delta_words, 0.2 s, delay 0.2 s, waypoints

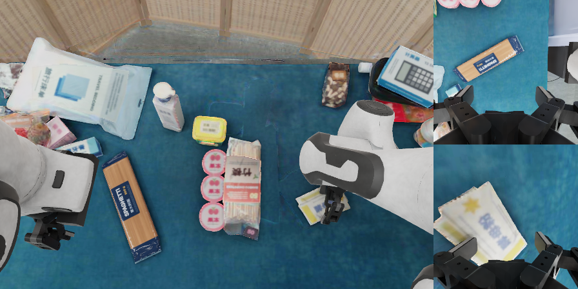R 290 853 152, -7 90 -43, -15 -43 -89, 85. L -238 558 100, 1 100 -2, -9 -2 -100, 85. Camera 873, 1 93 36, 100 -1 0

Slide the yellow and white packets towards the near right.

R right 2 down 7 near 17 ccw 1
